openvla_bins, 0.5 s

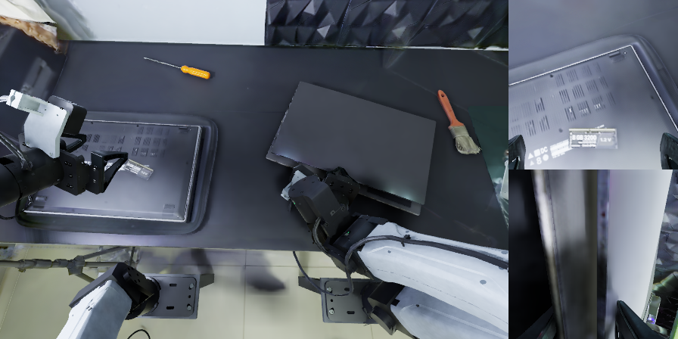R 191 19 562, 34 -51 79, 20 -78 -59, 35. L -276 -38 432, 28 -37 89, 92 37 -14, 88. Camera 558, 0 -37 -93

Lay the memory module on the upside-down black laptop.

126 130 121 123 126 130 139 128 128 128 128 128 128 232
